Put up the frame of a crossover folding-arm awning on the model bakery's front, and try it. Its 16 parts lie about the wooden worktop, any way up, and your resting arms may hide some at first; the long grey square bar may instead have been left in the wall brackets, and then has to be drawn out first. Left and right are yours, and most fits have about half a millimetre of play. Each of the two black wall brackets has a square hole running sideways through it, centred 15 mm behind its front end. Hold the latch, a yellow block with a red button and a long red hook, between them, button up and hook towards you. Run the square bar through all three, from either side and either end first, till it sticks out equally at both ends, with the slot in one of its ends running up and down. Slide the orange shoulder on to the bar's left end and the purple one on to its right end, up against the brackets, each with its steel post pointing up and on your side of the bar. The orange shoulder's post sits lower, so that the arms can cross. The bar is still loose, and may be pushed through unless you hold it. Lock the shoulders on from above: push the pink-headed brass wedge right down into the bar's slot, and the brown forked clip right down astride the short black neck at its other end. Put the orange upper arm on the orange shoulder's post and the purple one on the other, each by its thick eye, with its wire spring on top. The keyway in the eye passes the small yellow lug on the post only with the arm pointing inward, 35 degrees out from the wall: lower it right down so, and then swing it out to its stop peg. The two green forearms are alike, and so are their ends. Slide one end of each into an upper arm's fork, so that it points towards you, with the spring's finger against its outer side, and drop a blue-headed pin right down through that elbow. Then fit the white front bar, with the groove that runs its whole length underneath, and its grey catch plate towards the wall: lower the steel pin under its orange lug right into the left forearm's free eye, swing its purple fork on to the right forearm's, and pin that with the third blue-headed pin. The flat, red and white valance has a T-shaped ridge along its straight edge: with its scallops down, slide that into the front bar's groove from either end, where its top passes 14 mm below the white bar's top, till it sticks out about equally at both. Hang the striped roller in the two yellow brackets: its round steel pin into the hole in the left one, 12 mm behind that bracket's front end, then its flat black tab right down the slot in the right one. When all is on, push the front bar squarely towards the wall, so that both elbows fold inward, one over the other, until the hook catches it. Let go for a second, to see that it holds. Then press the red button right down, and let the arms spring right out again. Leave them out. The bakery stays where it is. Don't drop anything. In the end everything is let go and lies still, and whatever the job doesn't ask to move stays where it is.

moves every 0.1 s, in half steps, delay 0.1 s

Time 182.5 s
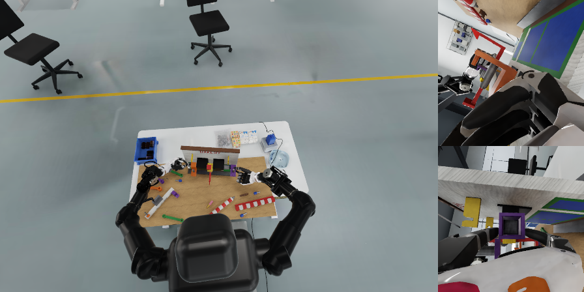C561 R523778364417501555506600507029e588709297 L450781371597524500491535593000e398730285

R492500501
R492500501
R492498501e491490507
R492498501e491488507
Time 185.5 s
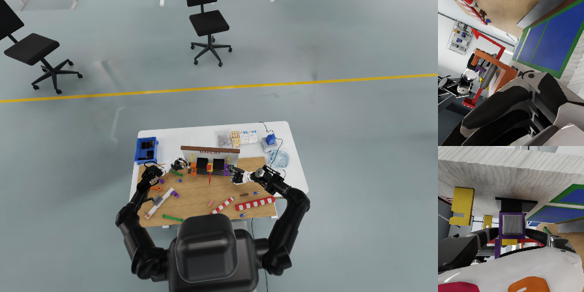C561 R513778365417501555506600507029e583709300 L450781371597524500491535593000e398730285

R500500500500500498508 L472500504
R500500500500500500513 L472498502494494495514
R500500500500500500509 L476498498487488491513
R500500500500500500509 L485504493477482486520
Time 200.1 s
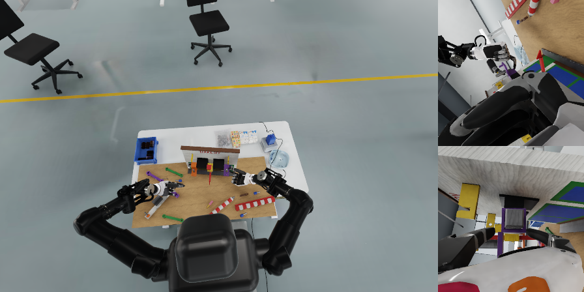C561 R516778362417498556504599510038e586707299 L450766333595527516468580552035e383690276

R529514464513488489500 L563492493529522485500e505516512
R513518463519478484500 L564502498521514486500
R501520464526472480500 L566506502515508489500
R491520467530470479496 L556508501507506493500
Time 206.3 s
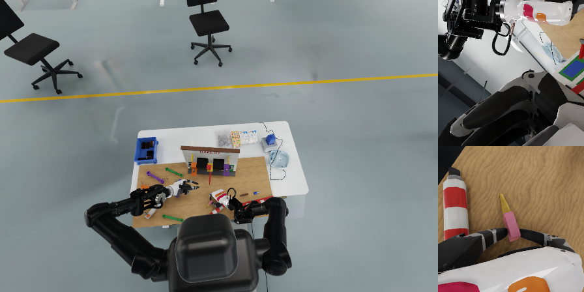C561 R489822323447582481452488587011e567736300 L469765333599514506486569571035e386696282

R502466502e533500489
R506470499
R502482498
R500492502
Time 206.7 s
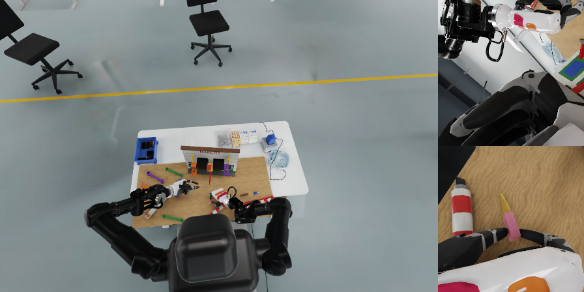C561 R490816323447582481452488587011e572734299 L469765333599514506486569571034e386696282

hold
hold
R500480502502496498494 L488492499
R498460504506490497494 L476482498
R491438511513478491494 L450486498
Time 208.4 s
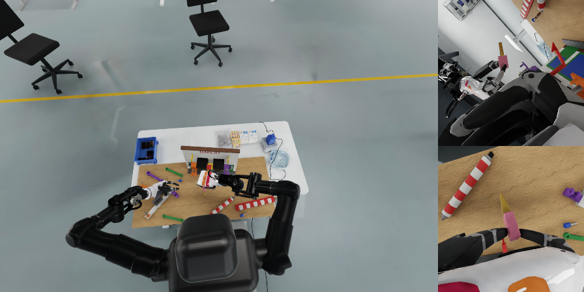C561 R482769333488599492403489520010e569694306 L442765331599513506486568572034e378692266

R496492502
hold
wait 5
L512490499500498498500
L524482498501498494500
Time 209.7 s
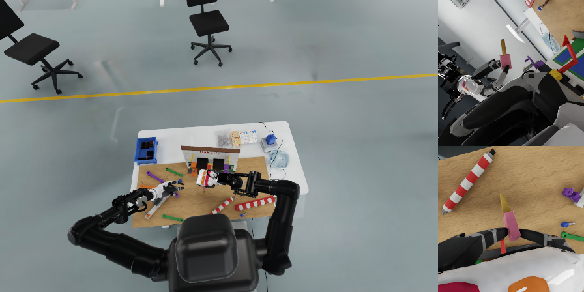C561 R481767334489599493402490518010e568692306 L451763331599506512487569571034e379694269

L581512487495496486500
L573512488495500488500
L557506493497500490500e512536523
L547504494499500494500e511530515
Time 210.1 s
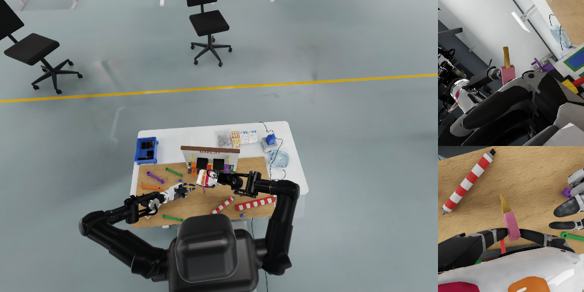C561 R481767334489599493402490518010e568692306 L465765330599496516491571569034e382700275

L525506490
L515500493
L506498497
L504500496
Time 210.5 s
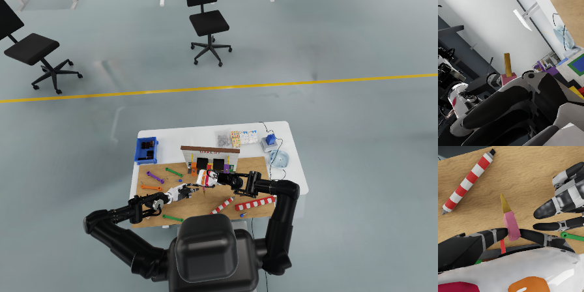C561 R481767334489599493402490518010e568692306 L469766330599495516492572569034e383703277

L504500498
L504500498
L504498498
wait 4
L506498501502506500500
L512498503504510500500
L509498507504508500500
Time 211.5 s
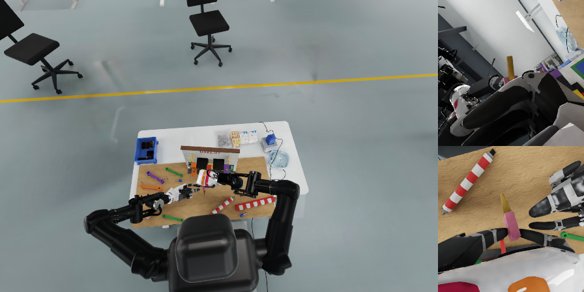C561 R481767334489599493402490518010e568692306 L471765329599494513495572569034e383703277

L510500505504508500500
L510500505506510503500
L508500505504508502500
L508498505504508500500
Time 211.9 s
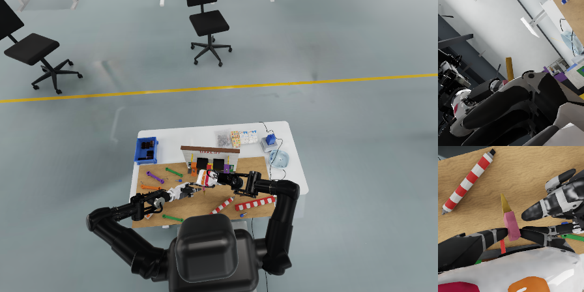C561 R481767334489599493402490518010e568692306 L473765330600495507499570571034e384704279

L508498505504506500500
L508500505
L508500503
L508500505
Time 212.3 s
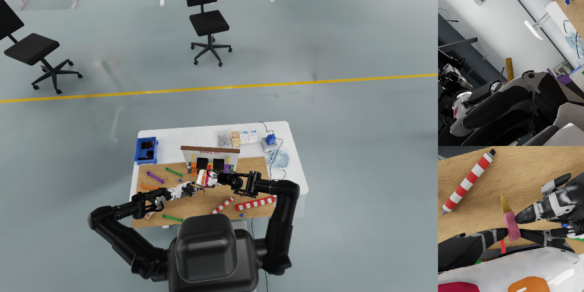C561 R481767334489599493402490518010e568692306 L475765330600494504501569573034e385704281

L508498505
L506498503502502500500
L506500503
L506500503
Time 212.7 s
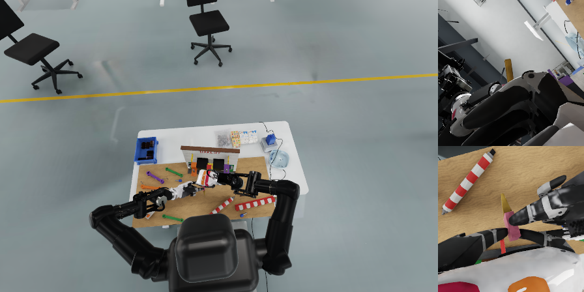C561 R481767334489599493402490518010e568692306 L476765330600494503502569573034e386704282

L508498503
L506498505
L504498502500500500490
L500500502500500500490
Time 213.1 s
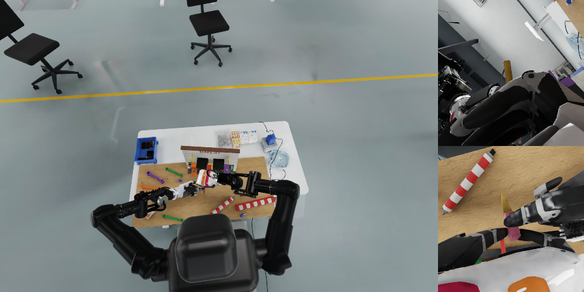C561 R481767334489599493402490518010e568692306 L478765331600494503502568573031e386705282

hold
hold
hold
hold
L500500502500500502478
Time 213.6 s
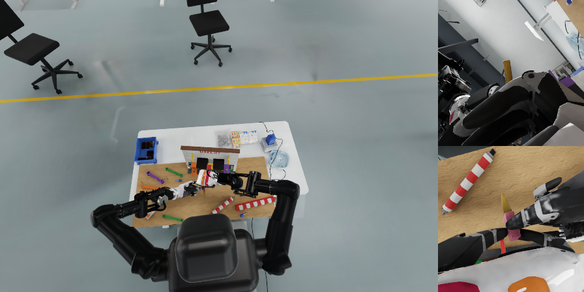C561 R481767334489599493402490518010e568692306 L478765331600494503502568573024e387705283

L500500500500500502478
L500498500500500500484
L500500500500500500484
L500500500500500500484
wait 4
R500500502500500500514
R500500502500500500508
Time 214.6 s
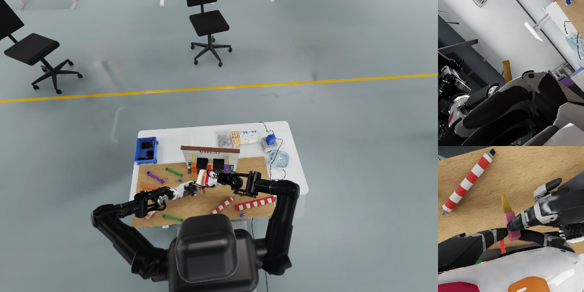C561 R481767334489599493402490518010e568692306 L478765331600495503502568573020e387705283

hold
hold
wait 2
R500500500500500500509
R500500500500500500509
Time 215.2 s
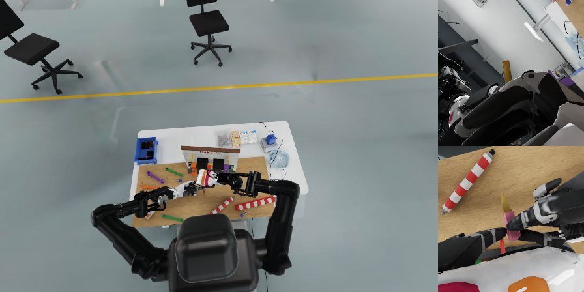C561 R481767334489599493402490518012e568692306 L478765331600495503502568573020e387705283

R500500500500500500506
hold
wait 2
R500500500500500500507
R500500500500500500507
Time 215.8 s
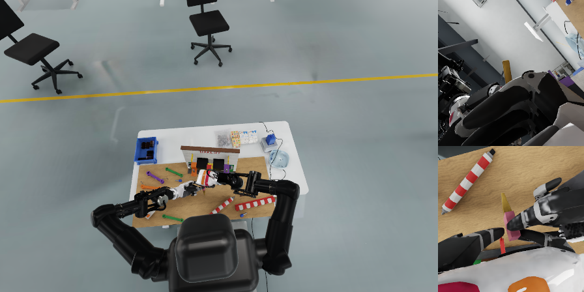C561 R481767334489599493402490518017e568692306 L478765331600495503502568573020e387705283

R500500500500500500505
hold
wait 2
R500492500
R500482500
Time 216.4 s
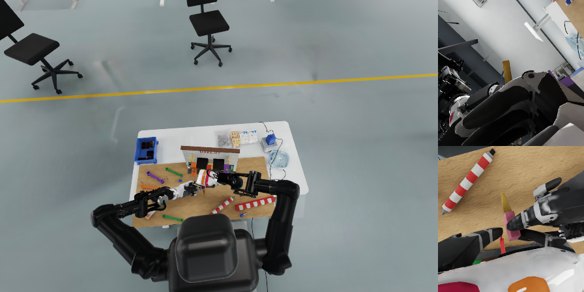C561 R481767334489599493402490518019e568692306 L478765331600495503502568573020e387705283

R500464500
R500452500
R498466500
R498486500
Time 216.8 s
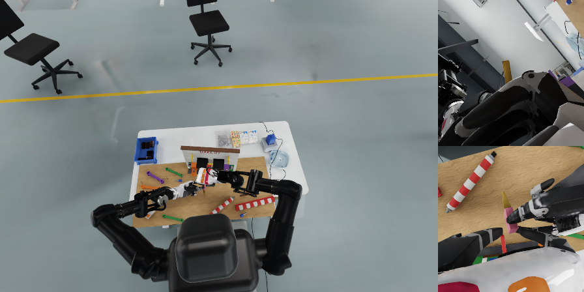C561 R481760334489599493402490518019e569689305 L478765331600495502502568573020e387705283

hold
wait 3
R506492501500506502500 L489498487506500497490
R512486501497514506500 L480496476515500493490
R522490502495524512500 L458504476525498492490
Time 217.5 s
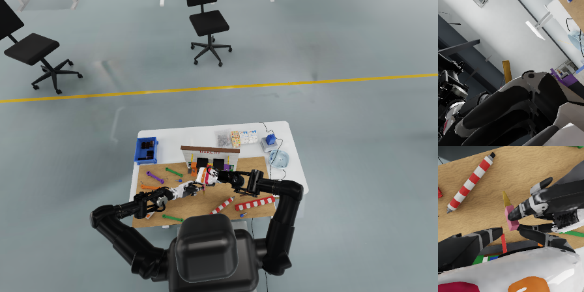C561 R482759334487599493403489521019e571688304 L477764330600493502503565576020e385705281

R530498503493530513500 L441506483533496491490
R536506503493534515500 L427502510541492494490
R536506503492534517500 L420494537547490496490
R534510499491530513500 L428486566546488502490
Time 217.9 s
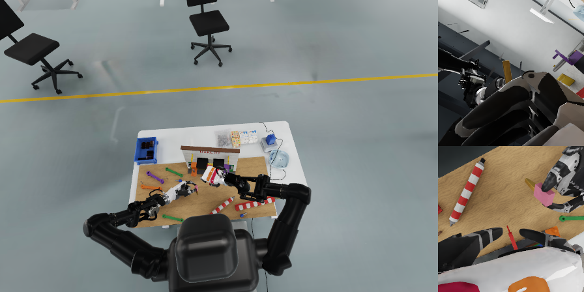C561 R488758334475597493412481542020e578690301 L466763330599486501505540591020e382707274

R528508500493528511500 L437482583546486506490
R520506500495520510500 L458480593545486508490e511538509
R516506499495514508500 L471486598541486512490e521548516
R510504501498508504500 L488504589533488513490
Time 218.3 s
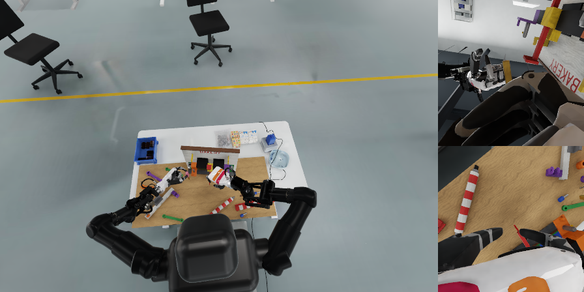C561 R493759334467594494422476558020e583692299 L454758348599490506494506600020e383712275

R504502498 L501510584531490513490
L516514570523494510490
L521520558517496508490
L517524534512498505490e535550511
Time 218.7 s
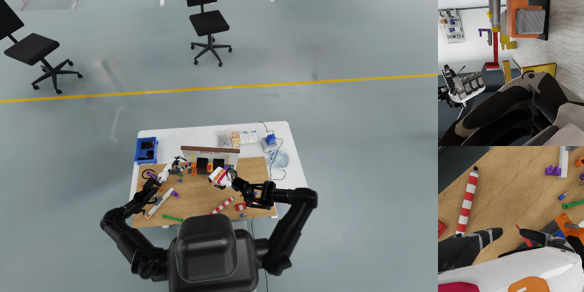C561 R494760334466594494423476560020e584693298 L453760364599497512487486598020e389720281

L515526517506500503490e526548500
L506536499
L504516498
hold
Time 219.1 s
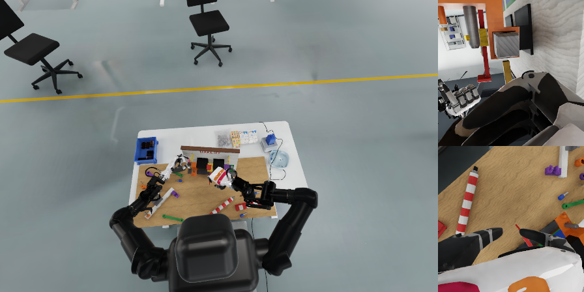C561 R494760334466594494424476560020e584693298 L455764368599499513487482597020e394727282

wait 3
L500502498
L498504498
L498506500
L498506500
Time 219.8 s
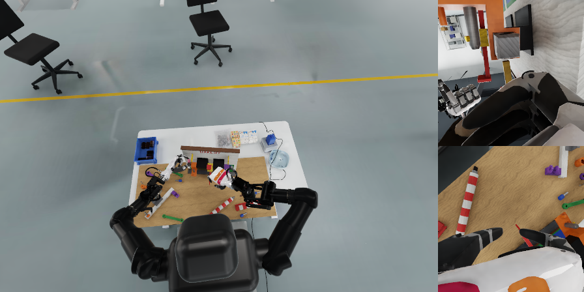C561 R494760334466594494424476560020e585693298 L455764368599498513487482597020e394727282

L500508498e505520490
L500510498e505524488
L500518496
L500514498
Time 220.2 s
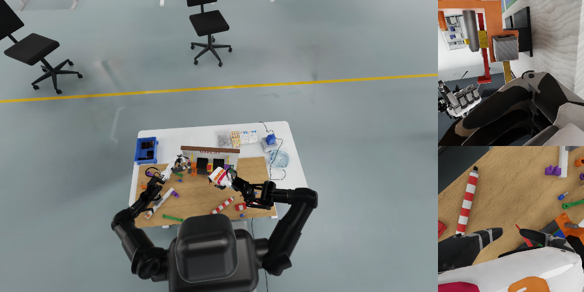C561 R494760334466594494424476560020e585693298 L455765368599498513487481597020e395730281

L500510500
L500512498
L500514498
L502510498e507516493
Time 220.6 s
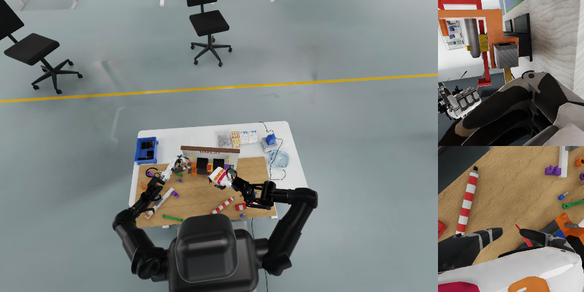C561 R494760334466594494424476560020e585693298 L454767369599498513487481597020e396731281

L502508498e505514492
L500508496
L500504498
L500504498
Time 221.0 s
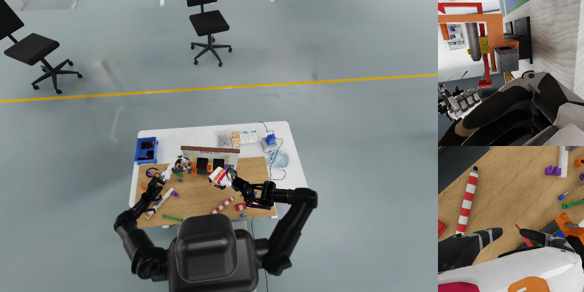C561 R494760334466594494424476560020e585693298 L455768369599498513487481597020e396733280

L500504498
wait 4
L500506498
L500510498
L502510500
L502510500
L502510498e509516493
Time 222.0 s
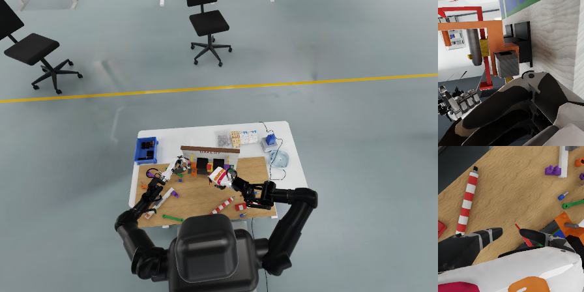C561 R494760334466594494424476560020e585693298 L454769369599498513487481597020e397733280

L502508498e509518491
L500512500
L500512500
L502510500
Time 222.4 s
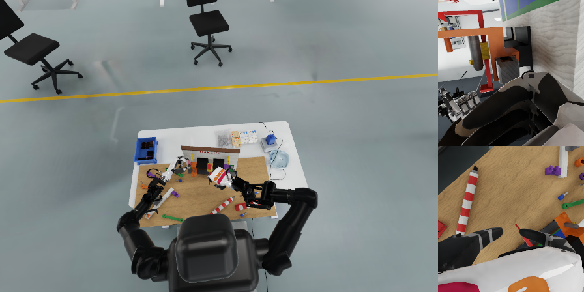C561 R494760334466594494424476560020e585693298 L454770369599498513487481597020e398736279

L502510500
L502510500
L500510500
L500508500e509516493
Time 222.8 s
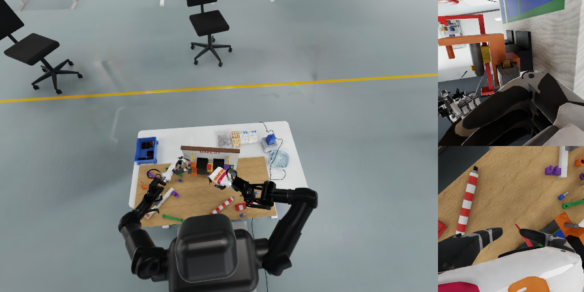C561 R494760334466594494424476560020e585693298 L455772369599498513487481597020e400737280

L500508500e511518491
L500508500
L500504500
hold
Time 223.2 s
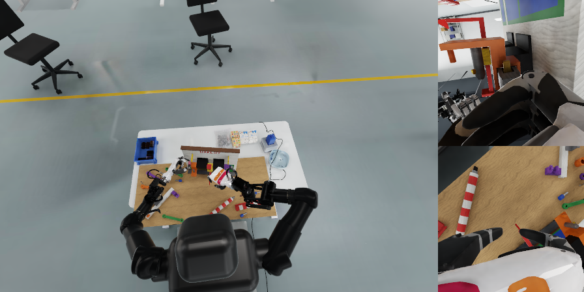C561 R494760334466594494424476560020e585693298 L455773369599498513487481597020e401739279

hold
R512514501502506500500 L500500500
R526528502504512498500 L500498500
R546554502502518498500 L500500500502500500514
R556568505504522498500 L500500500502500500505
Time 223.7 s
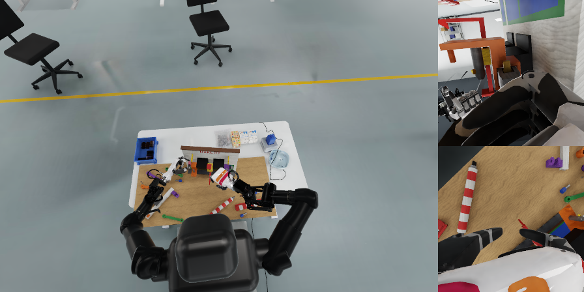C561 R497763335466594499427474564020e586696298 L455773369599498513487481597020e401739278

R570584502502530496500 L500500500500500500509
R574590500502532498500 L500498500500500500507
R578592499498532498500 L498498500500500500509e503510490
R584594501496536498500 L498494502502498500508e503510490
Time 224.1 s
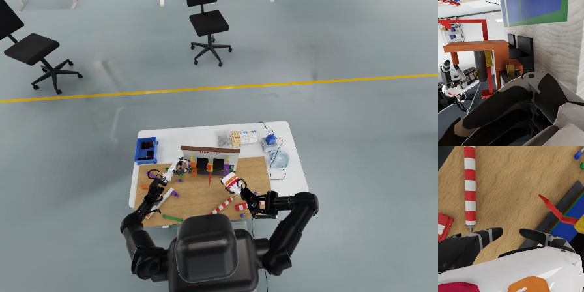C561 R511779336467594509441472575020e590707294 L455773369599499512488481597023e401739278

R593598498490540497500e556672368 L494502495500500498505
R613614496484546497500e534620387 L484494499
R615618488476540496500e521558424 L464496501
R588596484474526498500 L446496499
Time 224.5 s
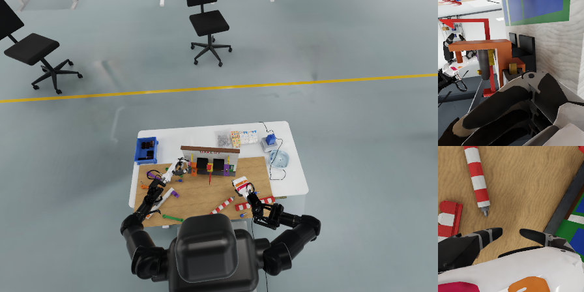C561 R528796337471595512460477589020e599731277 L454774367599498511488481598028e400740277

R563568495478514498500 L445502487503498506500
R552560497480510498500 L450508474503498510500
R532546497486506499500e497516486 L497514448507502515500e472510447
R520540496490504499500e493522487 L530518432510506521500e475514438
